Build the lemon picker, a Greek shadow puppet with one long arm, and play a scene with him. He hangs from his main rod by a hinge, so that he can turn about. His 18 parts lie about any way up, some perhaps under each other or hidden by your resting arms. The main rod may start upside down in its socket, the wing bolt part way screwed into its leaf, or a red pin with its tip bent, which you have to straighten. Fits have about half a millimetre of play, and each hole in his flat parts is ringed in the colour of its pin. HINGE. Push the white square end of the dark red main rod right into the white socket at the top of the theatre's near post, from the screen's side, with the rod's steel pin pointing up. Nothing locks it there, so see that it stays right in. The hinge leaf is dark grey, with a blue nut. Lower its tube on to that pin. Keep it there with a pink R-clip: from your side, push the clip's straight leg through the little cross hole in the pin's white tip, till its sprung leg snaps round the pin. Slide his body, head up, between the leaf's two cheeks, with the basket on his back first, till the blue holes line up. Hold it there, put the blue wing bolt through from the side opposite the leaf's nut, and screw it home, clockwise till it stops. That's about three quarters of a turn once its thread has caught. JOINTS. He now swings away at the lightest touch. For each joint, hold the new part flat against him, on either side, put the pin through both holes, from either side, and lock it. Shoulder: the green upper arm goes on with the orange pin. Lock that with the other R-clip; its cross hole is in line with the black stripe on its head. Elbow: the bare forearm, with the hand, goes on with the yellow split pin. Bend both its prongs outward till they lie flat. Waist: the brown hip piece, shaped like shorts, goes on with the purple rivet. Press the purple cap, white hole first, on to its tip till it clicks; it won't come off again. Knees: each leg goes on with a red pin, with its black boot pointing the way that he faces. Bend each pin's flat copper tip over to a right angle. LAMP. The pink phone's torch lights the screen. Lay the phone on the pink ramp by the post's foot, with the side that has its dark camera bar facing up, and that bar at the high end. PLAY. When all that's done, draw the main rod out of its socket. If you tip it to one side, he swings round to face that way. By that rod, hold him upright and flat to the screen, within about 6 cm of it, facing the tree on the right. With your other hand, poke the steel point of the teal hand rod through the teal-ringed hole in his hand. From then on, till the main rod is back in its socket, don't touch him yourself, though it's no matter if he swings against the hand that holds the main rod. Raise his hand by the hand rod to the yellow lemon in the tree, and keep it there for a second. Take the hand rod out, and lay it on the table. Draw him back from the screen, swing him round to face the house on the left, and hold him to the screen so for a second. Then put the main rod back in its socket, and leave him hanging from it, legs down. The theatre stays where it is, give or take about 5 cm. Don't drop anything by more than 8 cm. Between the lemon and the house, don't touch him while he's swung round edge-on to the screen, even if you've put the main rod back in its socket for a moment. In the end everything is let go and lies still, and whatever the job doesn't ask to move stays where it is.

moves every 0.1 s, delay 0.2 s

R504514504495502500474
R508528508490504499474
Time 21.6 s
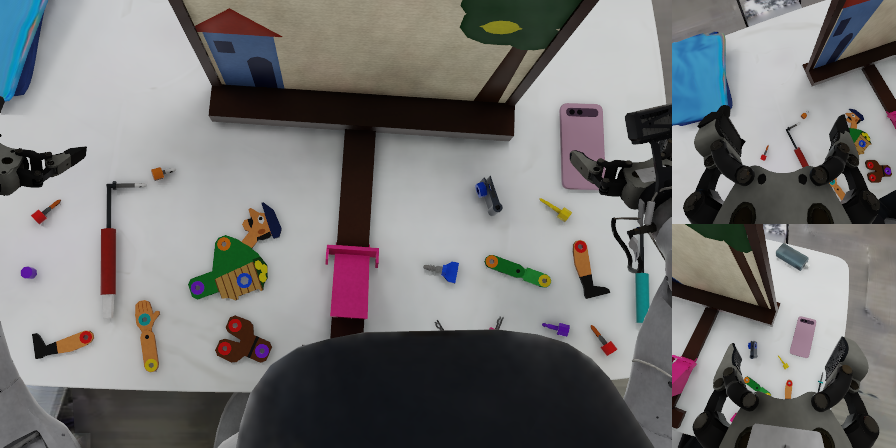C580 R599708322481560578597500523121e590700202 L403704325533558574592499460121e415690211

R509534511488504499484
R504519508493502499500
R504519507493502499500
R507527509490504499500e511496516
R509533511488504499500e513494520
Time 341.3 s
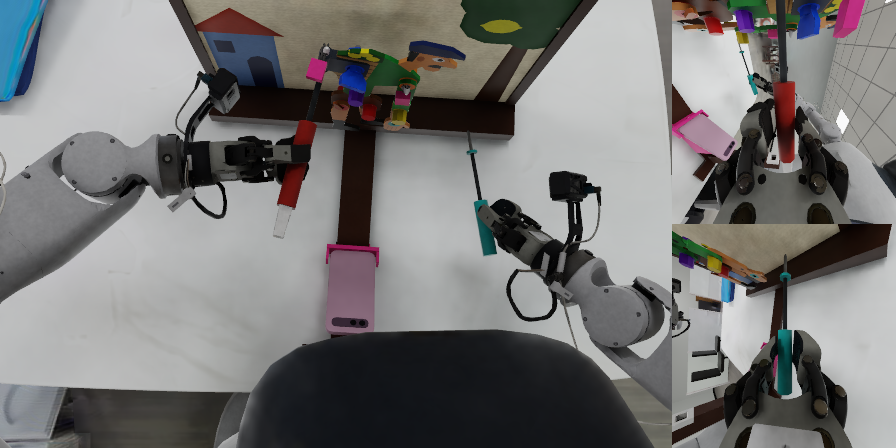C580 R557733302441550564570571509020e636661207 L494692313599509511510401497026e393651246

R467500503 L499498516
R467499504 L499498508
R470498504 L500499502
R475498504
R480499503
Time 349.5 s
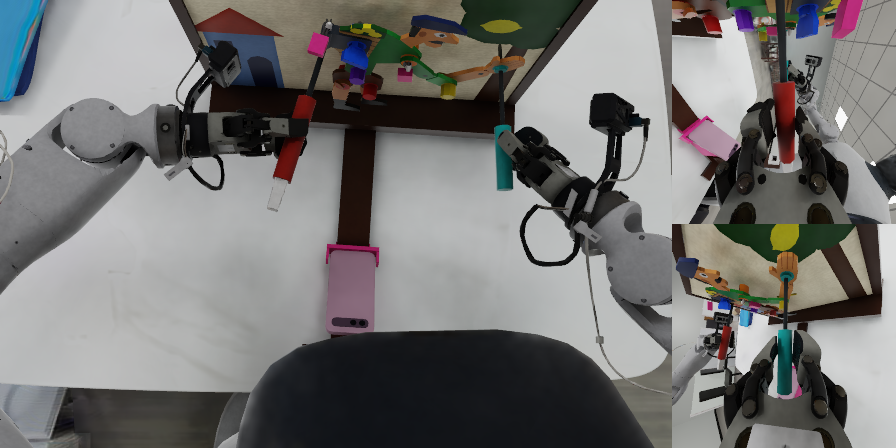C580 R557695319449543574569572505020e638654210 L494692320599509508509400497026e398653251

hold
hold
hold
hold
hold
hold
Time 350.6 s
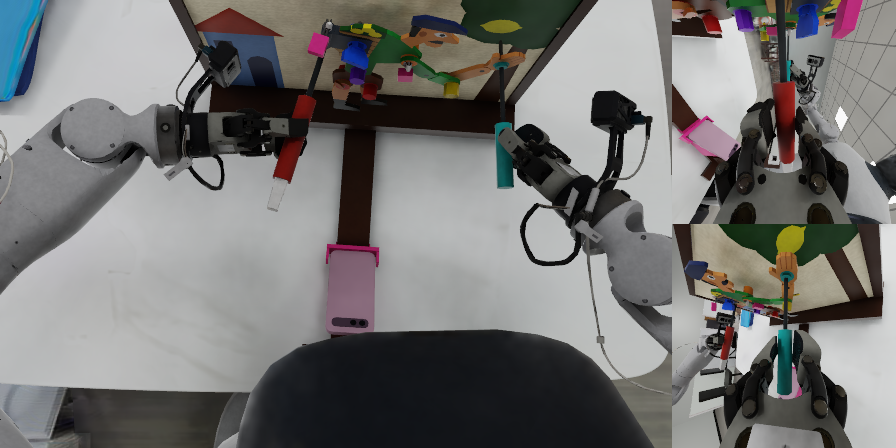C580 R557694319449543574569572506020e639654211 L494692320599509508509400497026e398653251

hold
hold
hold
hold
R502513499
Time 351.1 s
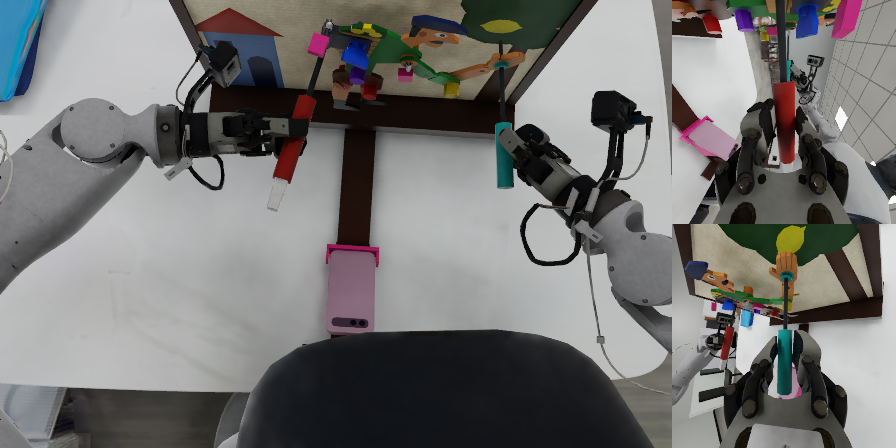C580 R557694319449543574569572506020e639654210 L494692320599509508509400497026e398653251

R504527499500498500490
R504537498
R504538498498498500490
R502537498
R502537498498498501490
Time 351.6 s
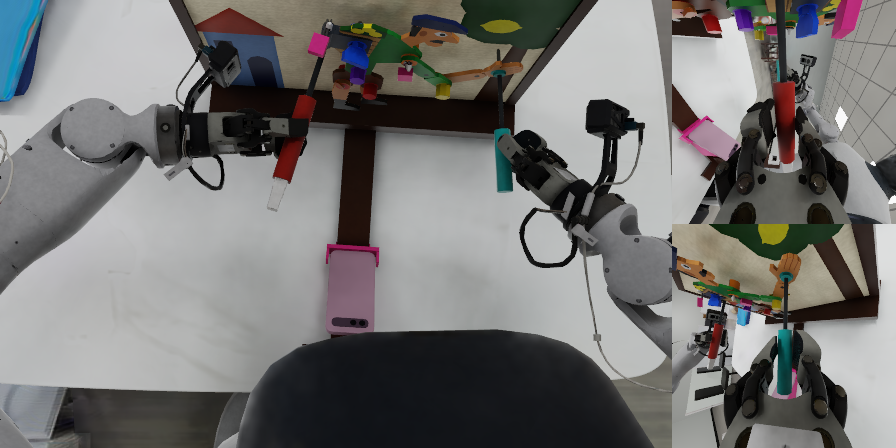C580 R559703320447543574569572508020e637657210 L494692320599509508509400497026e398653251

R496536498498498501490
R493535499498498500490
R483530500499497501490
R479527501499498501490
R472521501498498501490
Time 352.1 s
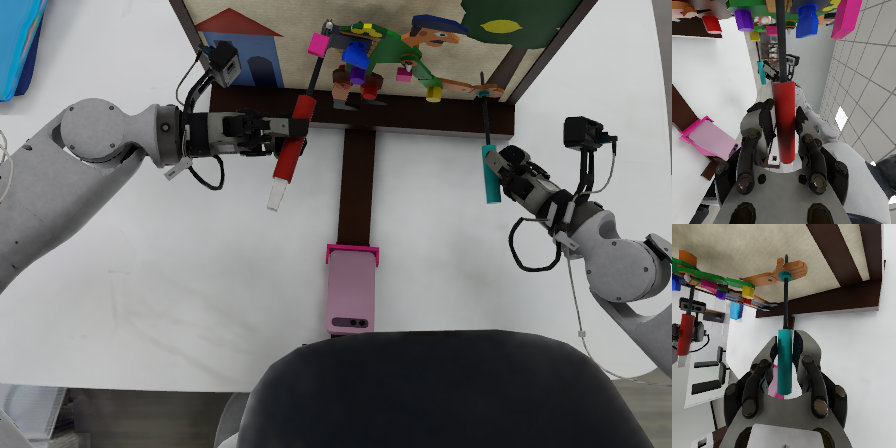C580 R558720319445544571569571510020e633666211 L494692320599509508509400497026e398653251

R468516502498497501490
R466511502499497501490
R466510502498498501490
R464510502498498501490
R464509502499497501490
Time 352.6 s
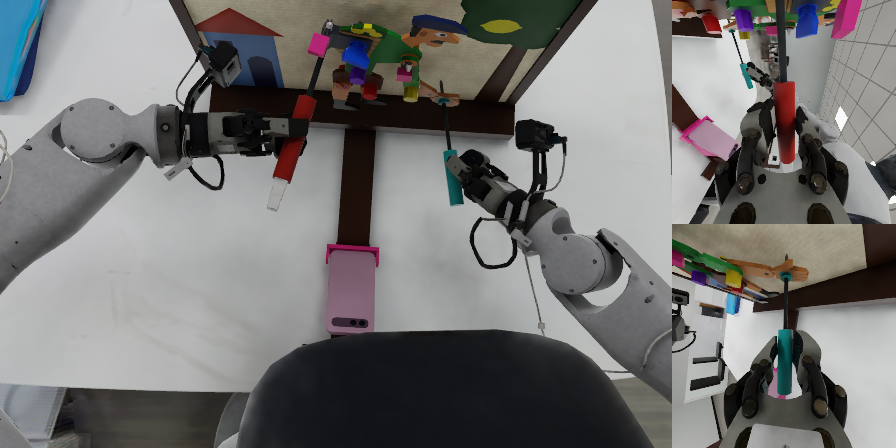C580 R545730320442546567569571511020e625677215 L494692320599509508509400497026e398653251

R469508499499497501490
R474507498
R486504491
R495501485
R500502481
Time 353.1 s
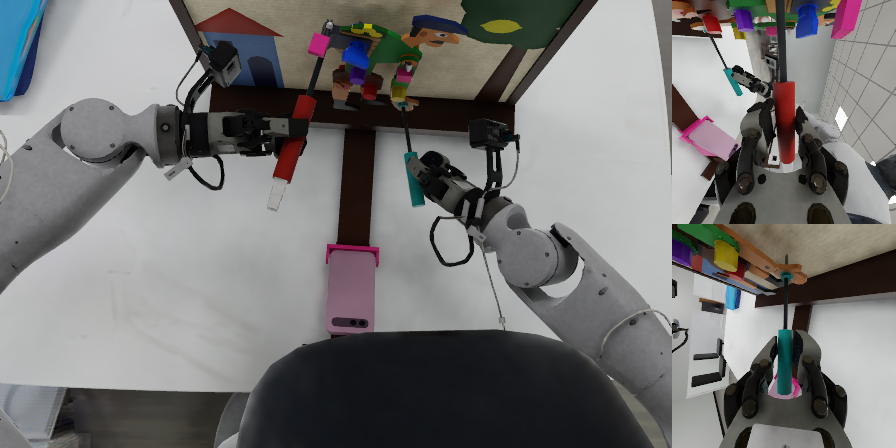C580 R532734321440547565569572511020e618684219 L494692320599509508509400497026e398653251

R501502481
R502502481
R503502480
R515504479499501496490
R526505478499502492490
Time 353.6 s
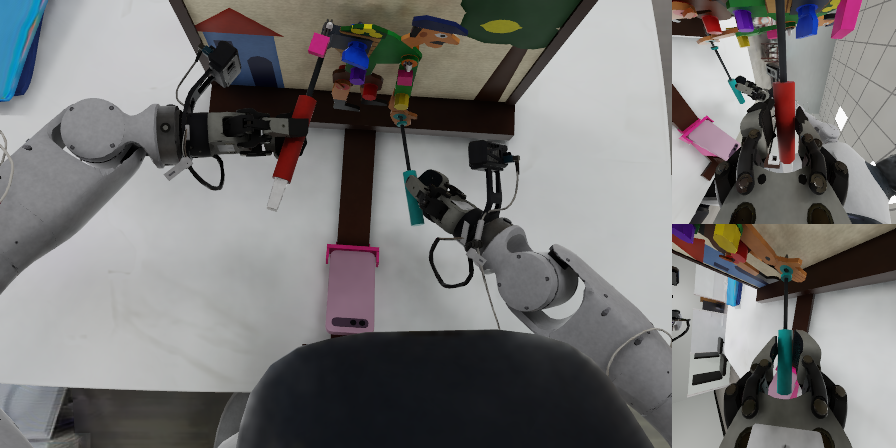C580 R531734312440547565568572512020e621682214 L494692320599509508509400497026e398653251

R526505482500502491490
R527508485500501490490
R530511488500502489490
R533513489500503487490
R531515489500503487490
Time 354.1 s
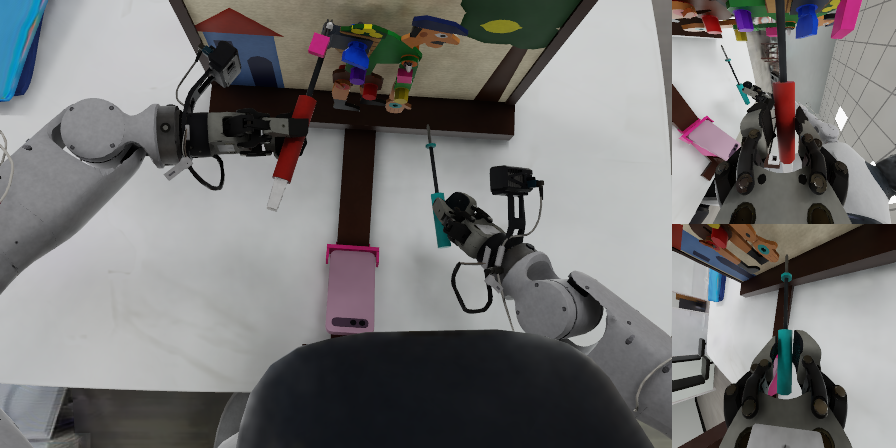C580 R544736305450555567578561509020e628674209 L494692320599509508509400497026e398653251

R531517491500503486490
R525517491499503488490
R523518493499503488490
R525521494500503486490
R521518495500502489490
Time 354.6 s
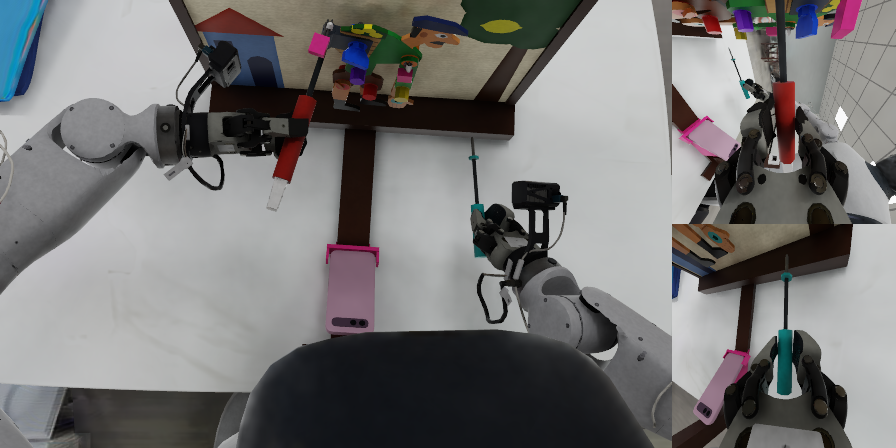C580 R559743302467563570590543504020e632669207 L494692320599509508509400497026e398653251

R520518495500502489490
R525521495500504486490
R520518495499503489490
R516515496500502491490
R518514496500502491490e495507496
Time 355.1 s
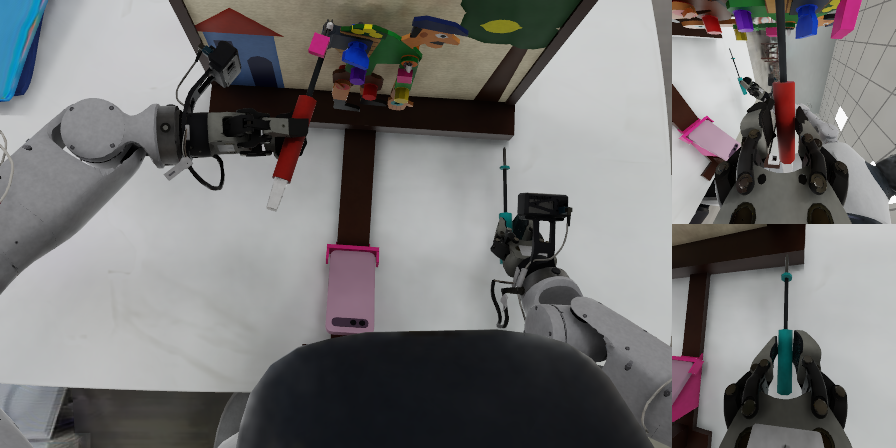C580 R574753300489569572598518499020e631670207 L494692320599509508509400497026e398653251

R516515495500502492490
R513513495499502494490
R506508496499501497490
R501508497
R499510498
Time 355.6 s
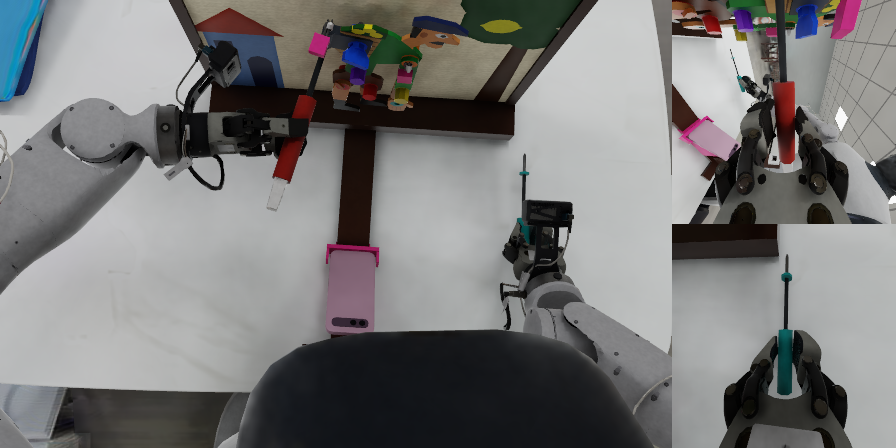C580 R582759299501569573600504495020e630672206 L494692320599509508509400497026e398653251

R499511498500500499490
R499509498
R499508498
R499505499
R498506499
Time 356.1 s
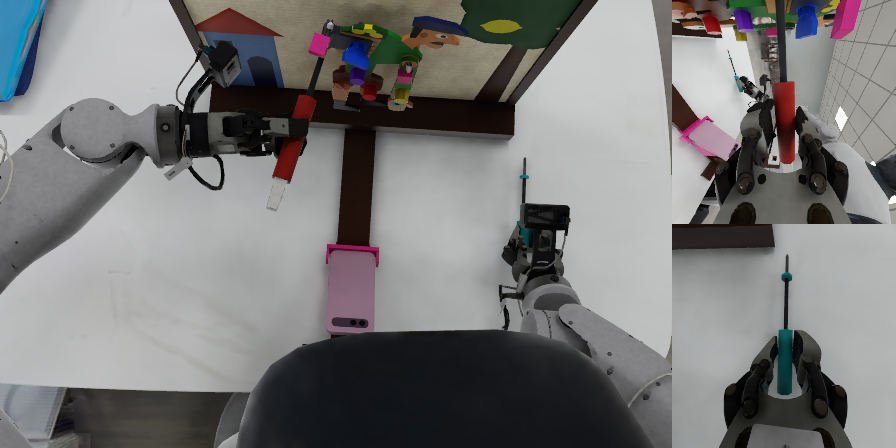C580 R583763299502569572600502495020e628674206 L494692320599509508509400497026e398653251

R497507499
R497506498
R498503499
R498501499
R498501499
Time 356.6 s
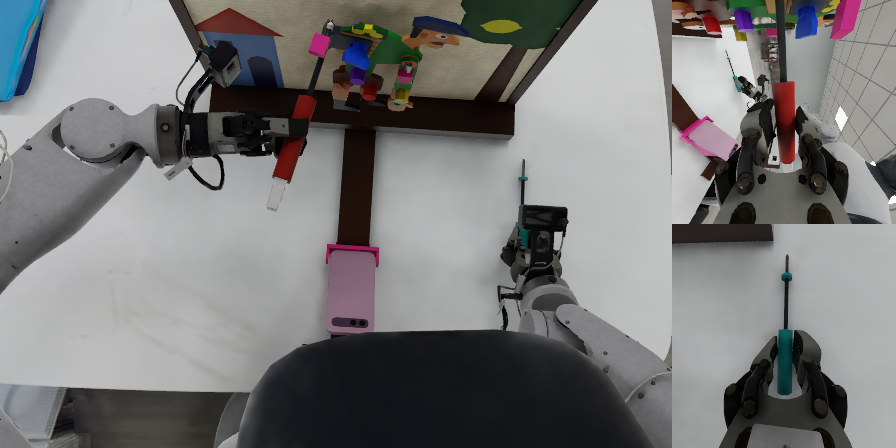C580 R584765299503569572600502495020e627675206 L494692320599509508509400497026e398653251

R498501499
R498501499
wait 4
R500500500500500500514
R500500500500500500514
R500500500500500500511
hold
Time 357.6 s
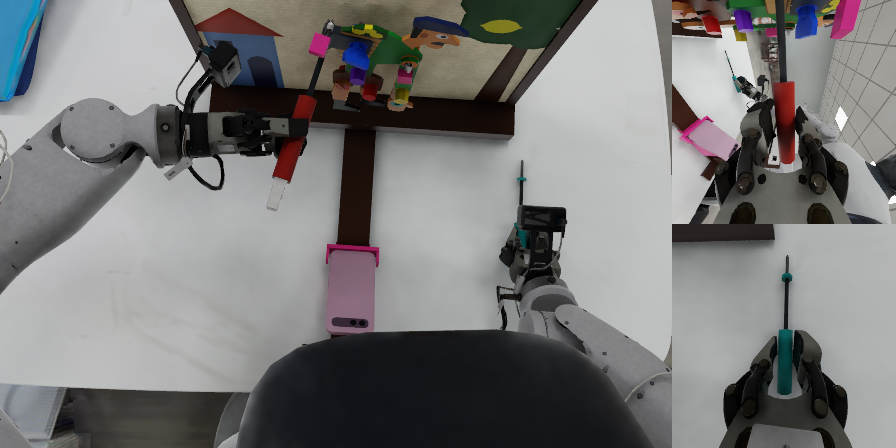C580 R583765299502569572600502495021e627676206 L494692320599509508509400497026e398653251

hold
hold
hold
R500489500 L503500487499499499490
R500479500 L506500475
R501469500 L506502468
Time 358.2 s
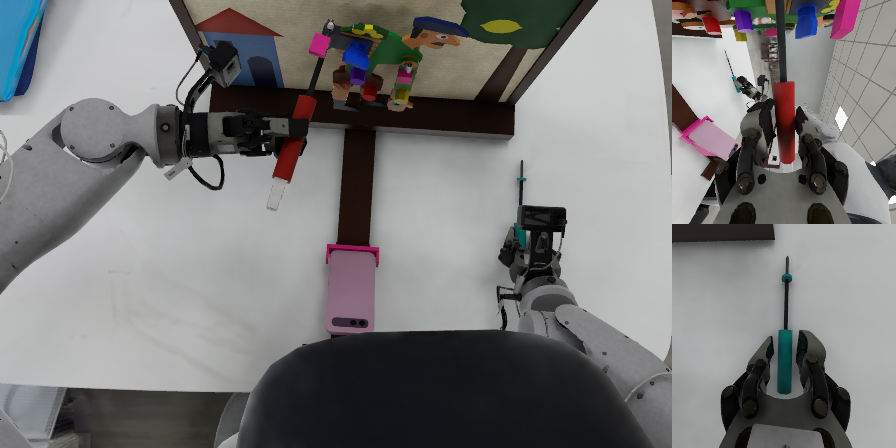C580 R583765299502569572600502495032e628675206 L494691319599508509509400497026e397653250

R502464500 L505502470500501499490
R501472500 L504501479
R501472500 L504502479
R501468498 L505501477500500499490
R501470501 L504502478
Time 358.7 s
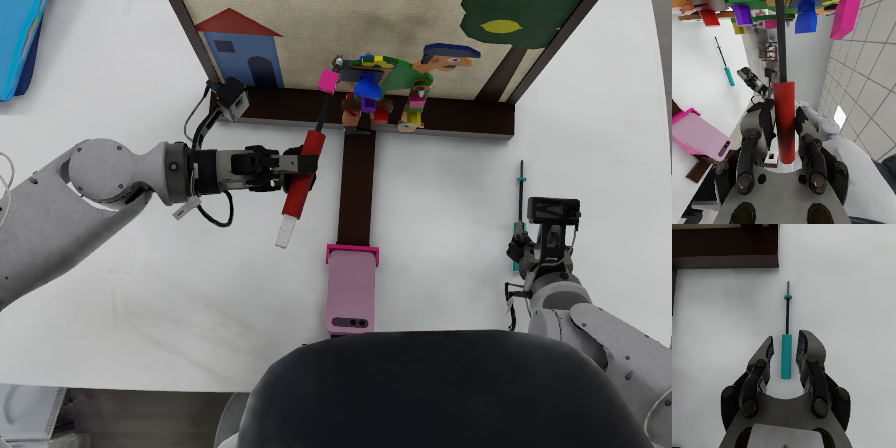C580 R583751299502569572600502495032e633667206 L497691307599507509507400497026e393652244

R501470501 L504502478499501499490
R502466499 L505501476e494503487
R501469501e507484497 L505501478e495504488
R501485500e502494496 L505500477499500498490
R501498498 L505500476
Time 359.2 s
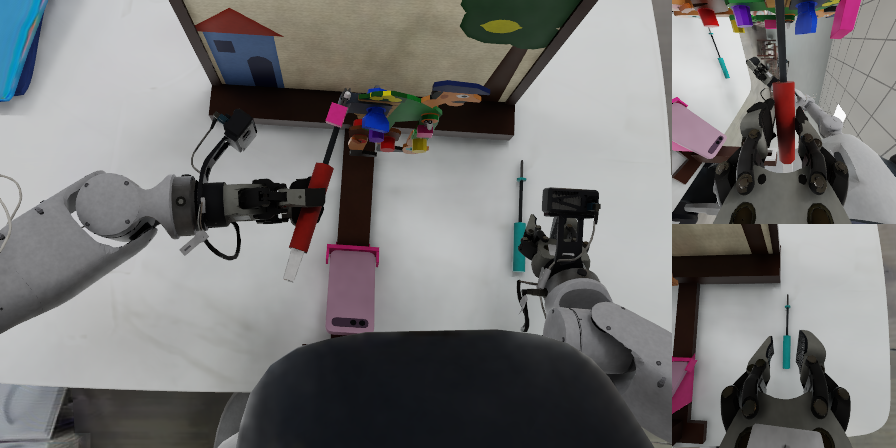C580 R583735299502569572600503495032e637658207 L500692296599506508506400497026e389651239

R501501498 L504500479
L505500484499498498490
L506499486499496498490
L505500486
L503500492498499499490
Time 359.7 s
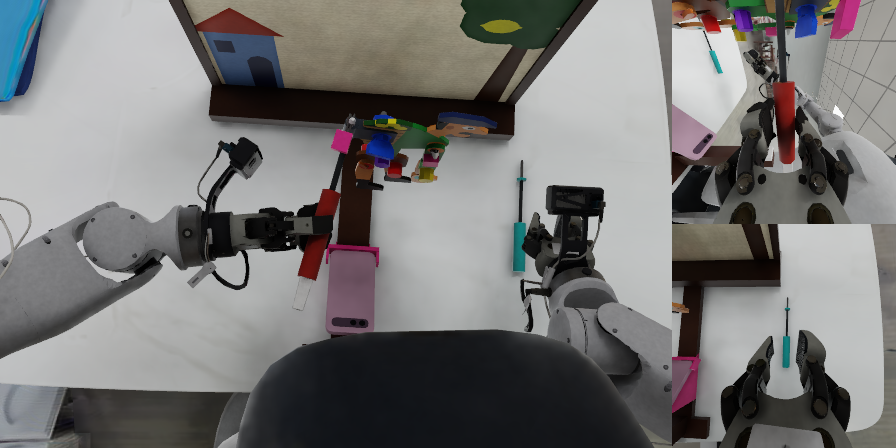C580 R583733299502569573600502495032e638657206 L502691288599503512503400498026e387651235

L503500496498497499490
L503500496498497499490
L503500495499498499490
L503500496499498499490
L503500495499498499490
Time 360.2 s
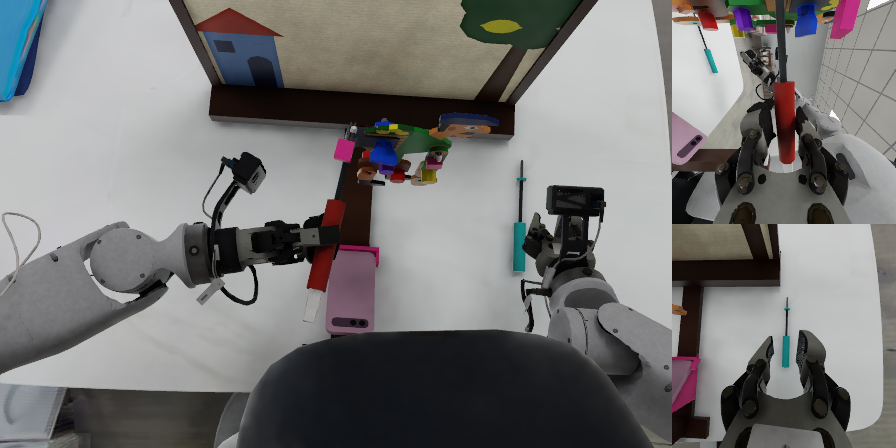C580 R583733299502569572600502495032e638657206 L504691285599502516502400500026e387651233

Re498504496 L503499495499498499490
Re498505495 L503499496498498499490
L503499496498497499490
L503500496499497499490
L503500495499498499490
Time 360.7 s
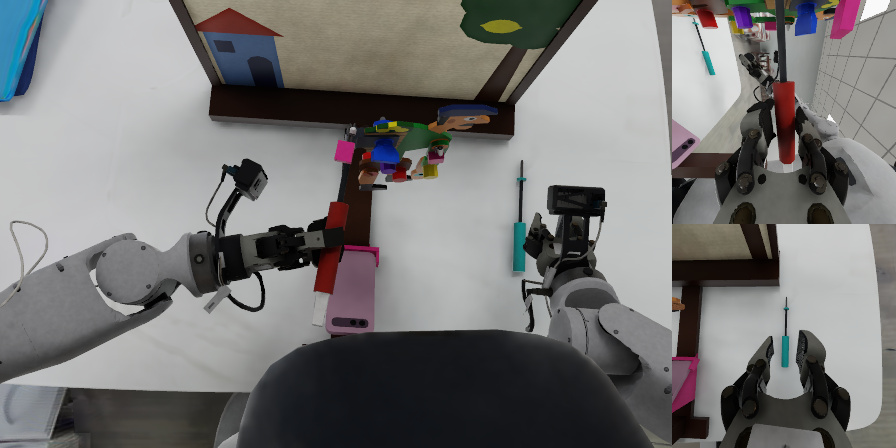C580 R584733298502569572600502495032e637658205 L505690285598500521500400503026e386652232

L503500496499498499490
L504499495499498499490
L504499495499498499490
L503499496
L501500497
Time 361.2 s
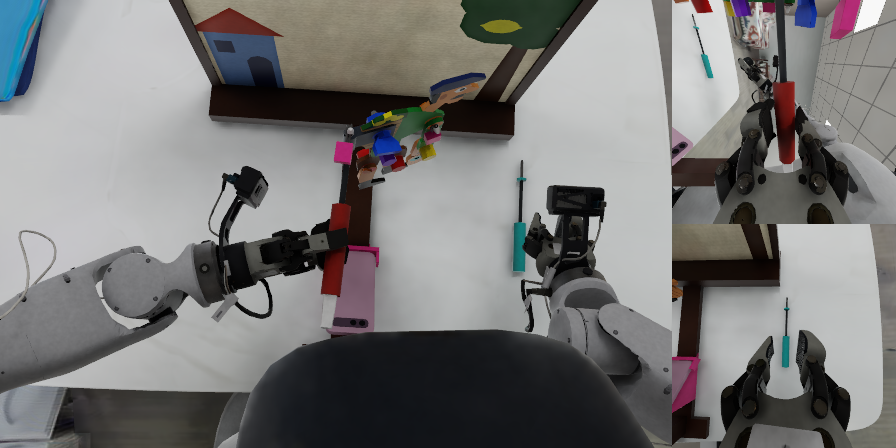C580 R583733299502569572600502495032e637658204 L506690284596499526498400504026e386652231

L501501497
L501501497
L501500498
L500499498
L500500499
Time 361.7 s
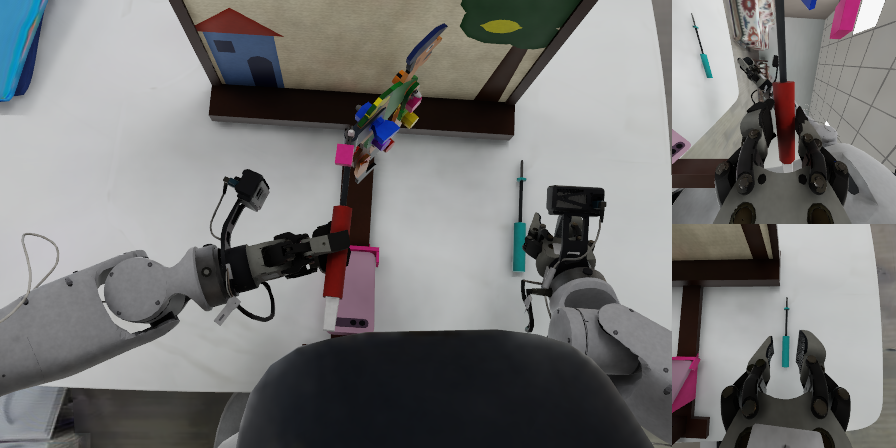C580 R583733299502569572600502495032e637658204 L507690284596499527498400505026e386653231

L501500499499499500490
L502500499499498499490
L503499498499498499490
L503499498499497499490
L503499498
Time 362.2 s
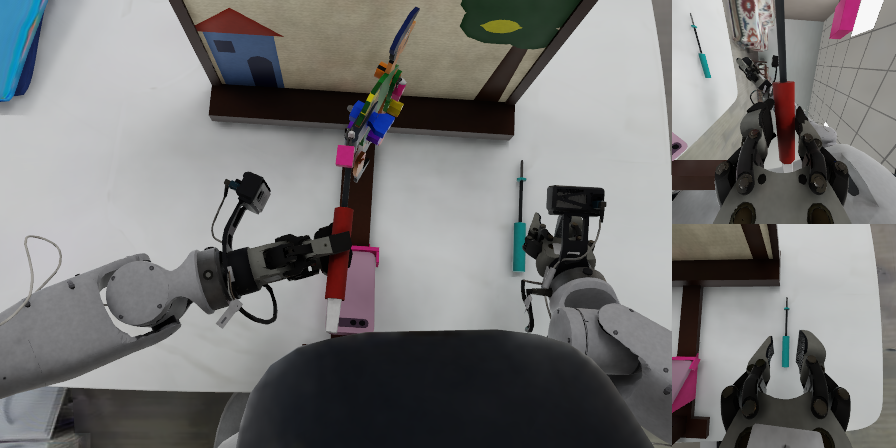C580 R583733299502569572600502495032e637658204 L507690283596499528497400505026e386653230

L502500497499499498490
L501500498500499497490
L500502498501499497490
Re498505496 L499503499
Re498505495 L500503499500500498490
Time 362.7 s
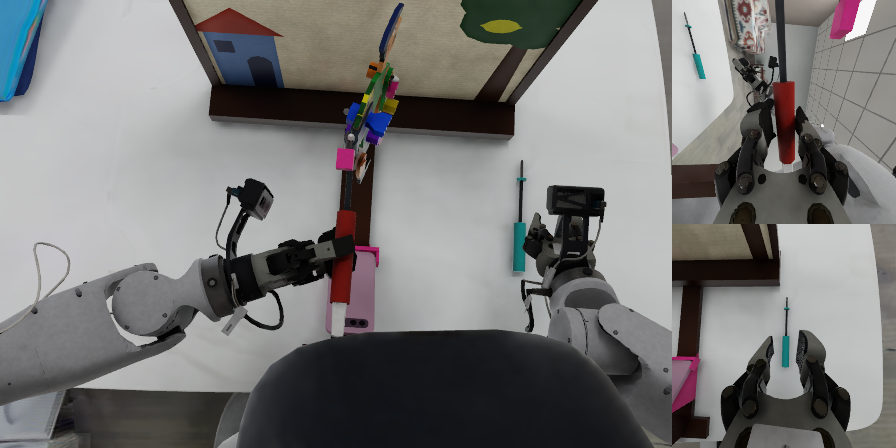C580 R583733299502569572600502495032e637658204 L508689282595495531493400505026e387654230

L500502500501500497490
L500502499501500497490
L500503499
L500503500501499499490
L500502501
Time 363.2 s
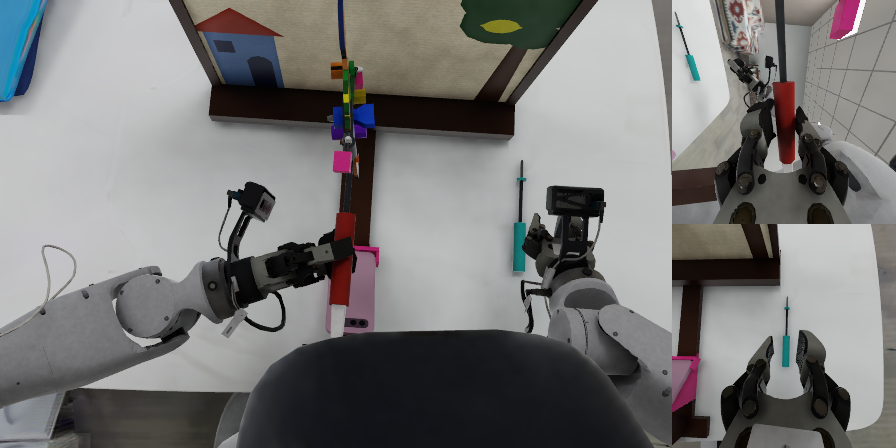C580 R583733298502569572600502495032e637659203 L508690281595490531489401504026e388656230

L500503501501500500490
L500503501502500500490
Re497505495 L500502501
Re497506494 L500502501501500500490
L500503502502500500490
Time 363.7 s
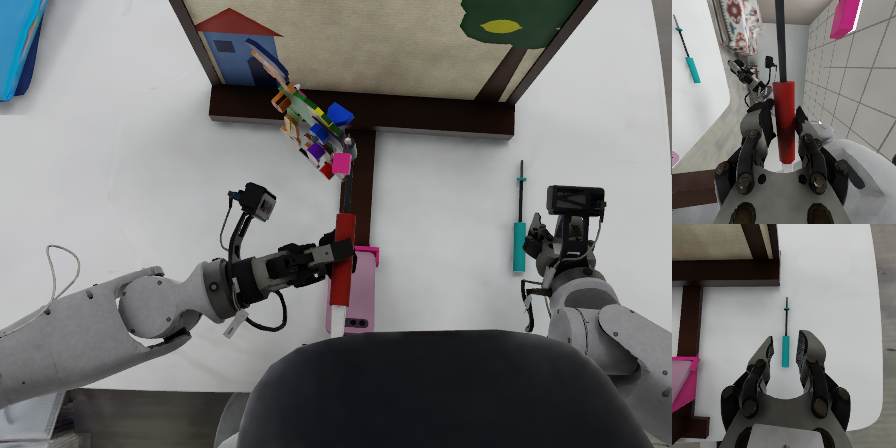C580 R583733299502569572600502495032e637659203 L508691281595489531488401501026e388657230

L500503502
L500502501502499500490
L500502501
L500502502502500500490
L500502502
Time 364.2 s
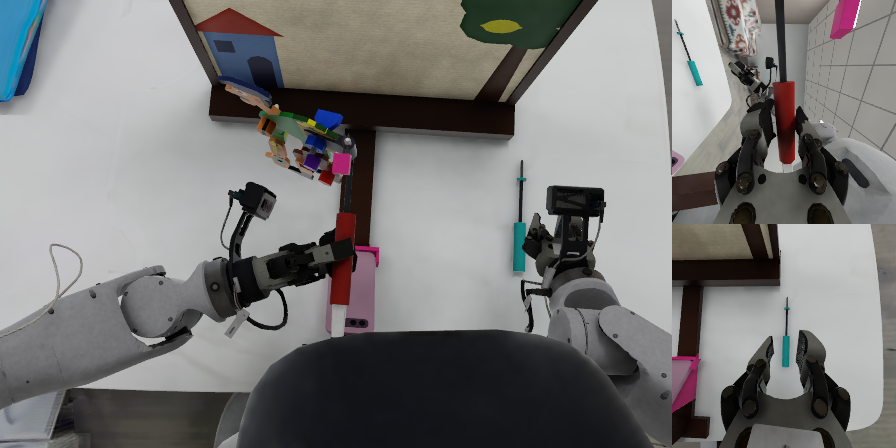C580 R583733299502569572600502495032e636661202 L508692282594488530488401498026e389658231

Re497506494 L500502502
Re496506494 L500502502502500500490
L500502502e502506496
Le501505495
hold
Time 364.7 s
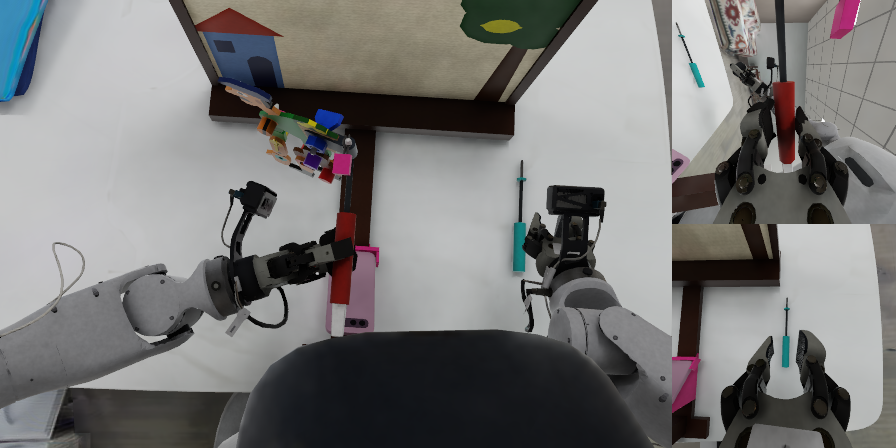C580 R583733298502569572600502495032e635662200 L508693282595487530488401496026e390659231

hold
hold
hold
hold
hold
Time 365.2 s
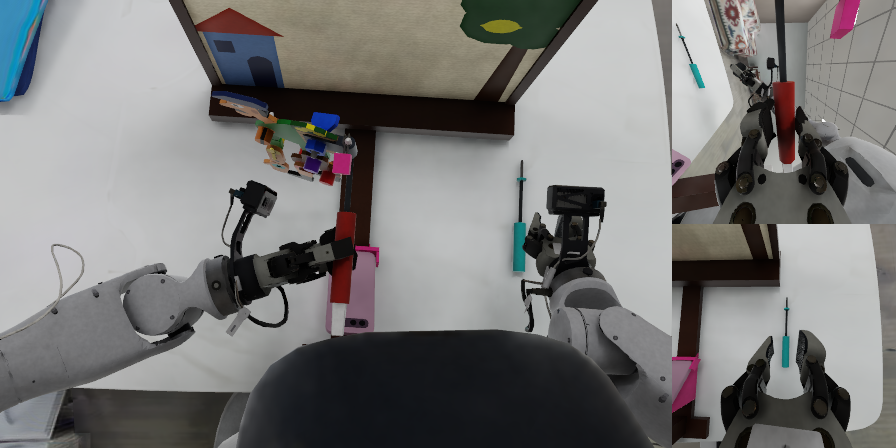C580 R583733299502569572600502495032e635662200 L508693282595487530488401495026e390660230

hold
hold
hold
hold
hold
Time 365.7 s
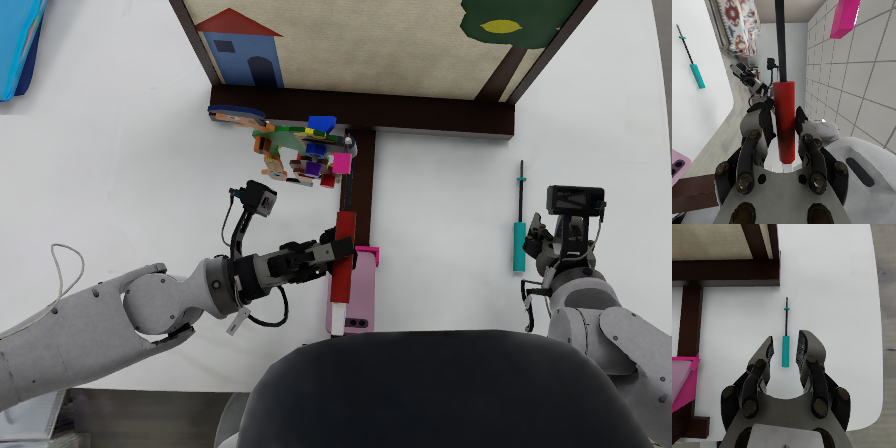C580 R583733299502569572600502495032e635662200 L508693283595487530488401495026e390660230

hold
hold
hold
hold
hold
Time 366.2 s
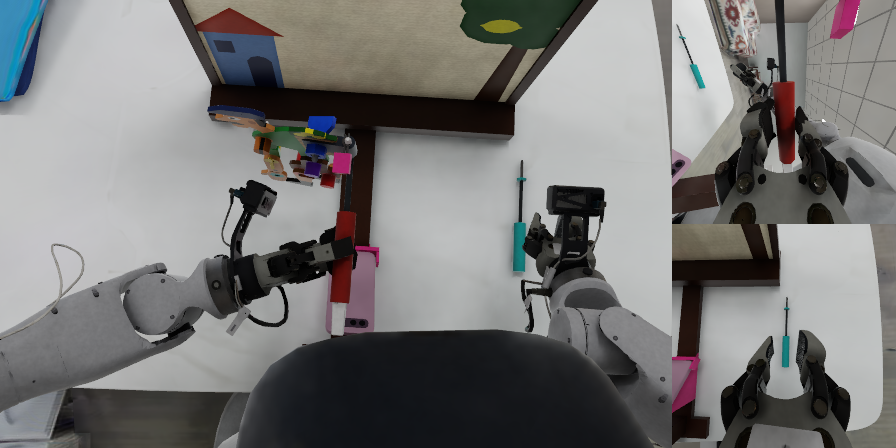C580 R583733299502569572600502495032e635662200 L508693283595487530488401495026e390660230

L502499509500499500490
L505499518
L506497522500498499490
L506497523
L506498522500498500490
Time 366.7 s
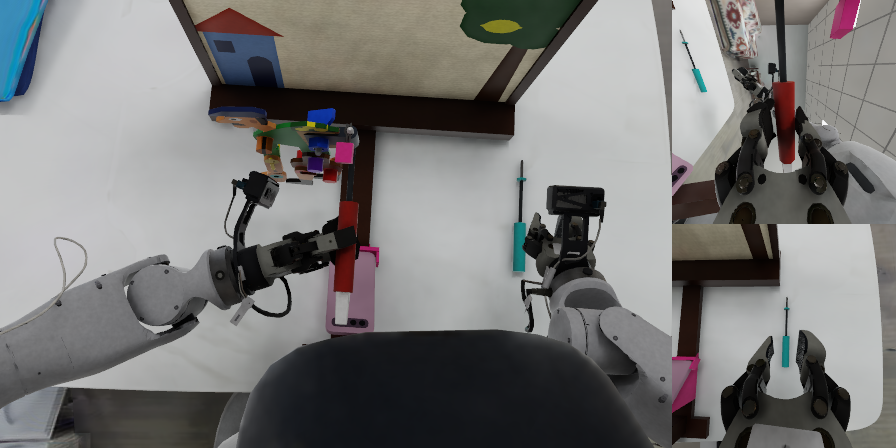C580 R583733299502569572600502495032e635662200 L510693287594487531488401496026e391662232

L506498523500498500490
L506497523500498499490
L506497523e510509506
L506498522500498500490e510509505
L506498523499497499490
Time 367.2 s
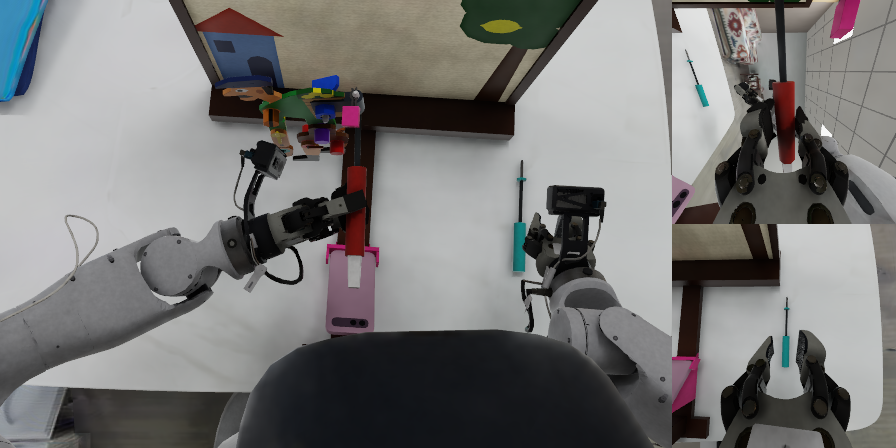C580 R583733299502569572600502495032e635662200 L513693298593487534488401496026e396665237

L506498522
L506497522500498500490
L503497514
L503497512
L504498514500499499490
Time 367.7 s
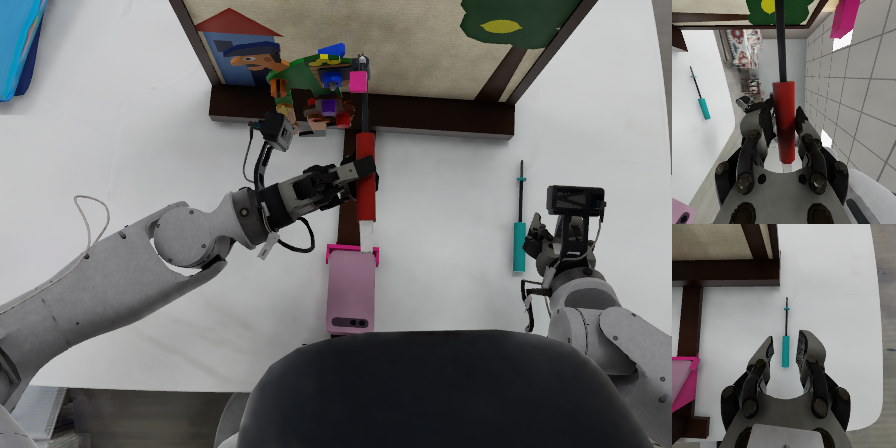C580 R583733299502569572600502495032e635662200 L515692309592487538487401497026e400668240

L504497515
L502498508
L502498507
L502499508499499500490
L502498509
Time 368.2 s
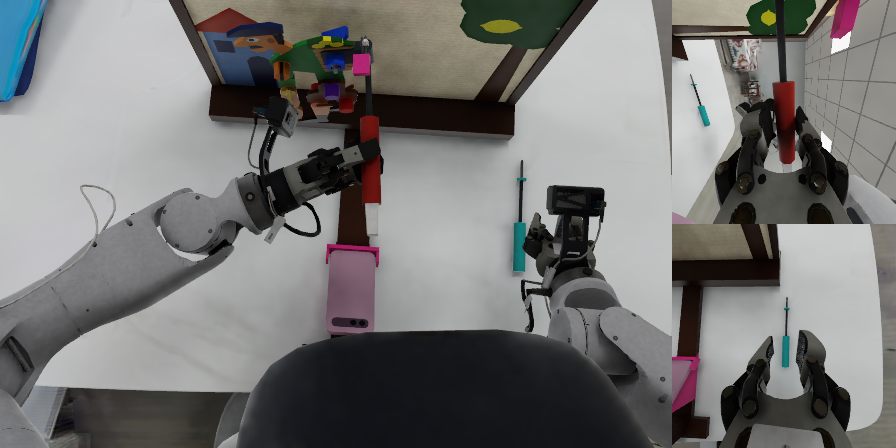C580 R583733299502569572600502495032e635662200 L517692314591487539487401497026e403669243

L502498508
L502497508
L502498508
L501498505
L500498502
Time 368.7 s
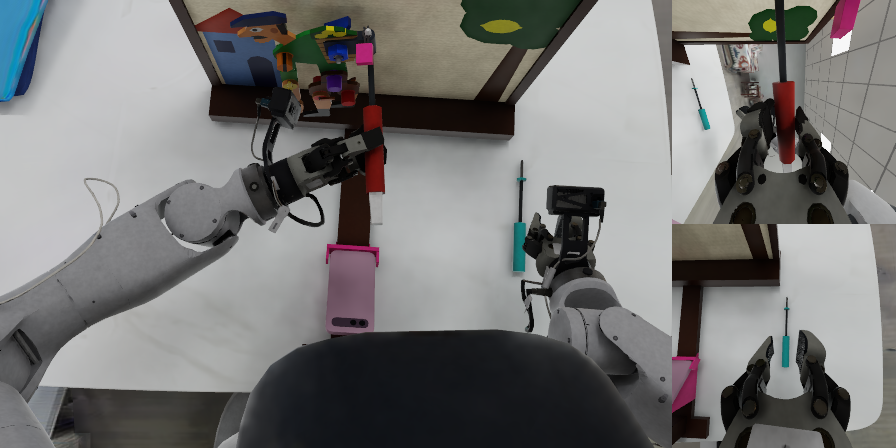C580 R583733299502569572600502495032e635662200 L518692318591487540487401497026e405670245

hold
Le500503497
Le500503497
hold
hold
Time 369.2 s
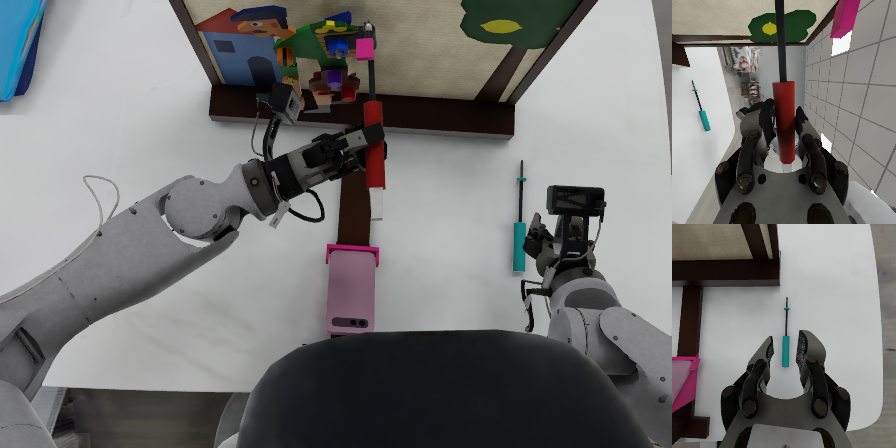C580 R583733299502569572600502495032e635662200 L518692319591487540487401497026e406670245

hold
hold
hold
hold
hold
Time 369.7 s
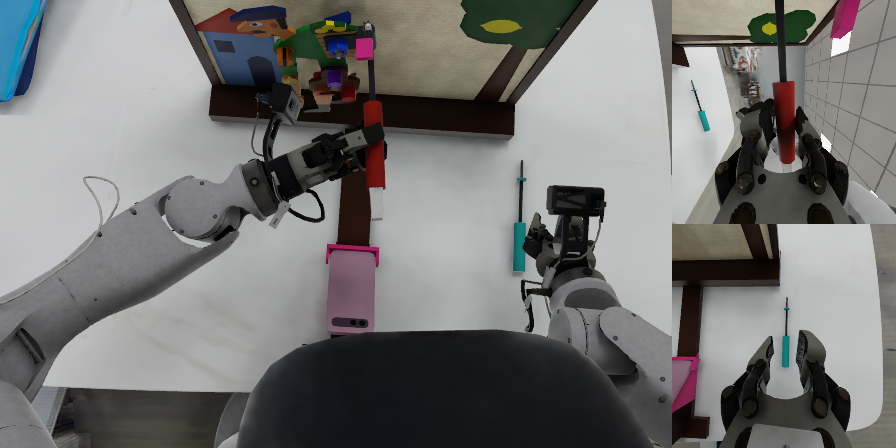C580 R583733299502569572600502495032e635662200 L518692319591487540487401497026e406670245

hold
hold
hold
hold
hold
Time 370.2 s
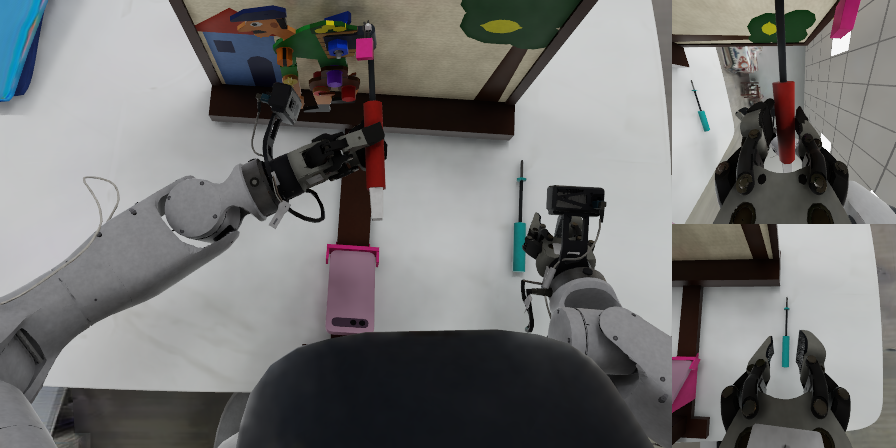C580 R583733299502569572600502495032e635662200 L518691319591487540487401497026e406671244

hold
hold
hold
hold
hold
